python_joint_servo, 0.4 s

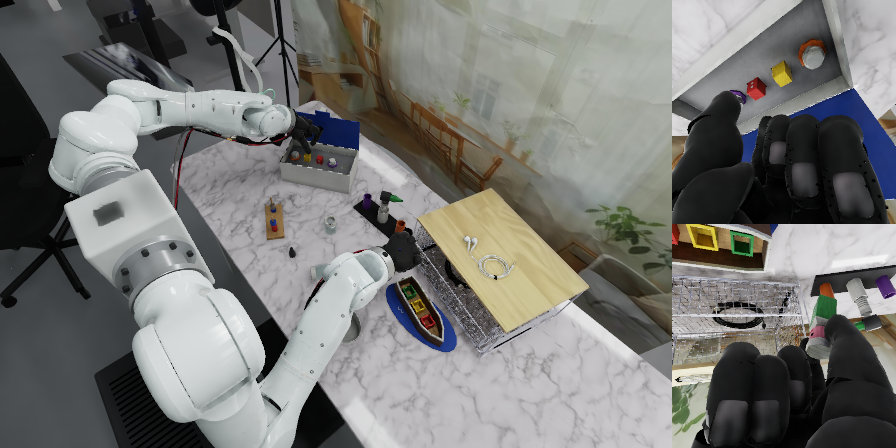R joints -96 -78 75 -116 -77 20 32, 474 -120 189, 39 66 -64, -88 47 -5, 16, tips 6 -128 191, 19 -145 184, 11 -119 114, 15 -111 103, 21 -115 96. L joints 40 -27 -21 -89 16 33 -22, 543 361 151, 7 -29 -95, 80 59 -12, 33, tips -31 135 201, -23 167 201, -11 118 119, -7 114 105, 2 117 92. Camera 42 -428 964, 37 47 -80, 79 -61 0
right.servo_j([-1.678, -1.366, 1.307, -2.025, -1.348, 0.351, 0.550])
right.gripper.move(0.016)
right.move_thumb(0.006, -0.128, 0.191)
right.move_index(0.019, -0.145, 0.184)
right.move_middle(0.011, -0.119, 0.114)
right.move_ring(0.015, -0.111, 0.103)
right.move_little(0.021, -0.115, 0.096)
left.servo_j([0.690, -0.478, -0.367, -1.553, 0.274, 0.582, -0.380])
left.gripper.move(0.033)
left.move_thumb(-0.031, 0.135, 0.201)
left.move_index(-0.023, 0.167, 0.201)
left.move_middle(-0.011, 0.118, 0.119)
left.move_ring(-0.007, 0.114, 0.105)
left.move_little(0.002, 0.117, 0.092)

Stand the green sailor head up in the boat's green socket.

right.servo_j([-1.564, -1.336, 1.247, -1.978, -1.540, 0.431, 0.801])
right.gripper.move(0.000)
right.move_index(0.019, -0.146, 0.184)
left.servo_j([0.676, -0.542, -0.282, -1.457, 0.432, 0.625, -0.363])
left.gripper.move(0.035)
left.move_index(-0.023, 0.166, 0.201)
